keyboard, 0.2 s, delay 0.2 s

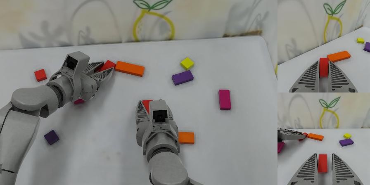R 34 837 422, -7 57 82, 100 1 8, 47. L -102 855 556, 44 57 69, 84 0 -54, 29. Camera 880, 0 88 48, 100 0 0

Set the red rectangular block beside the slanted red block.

R> d49 f1 w2 i1 e2 z5 L> d19 r12 s38 q9 x10
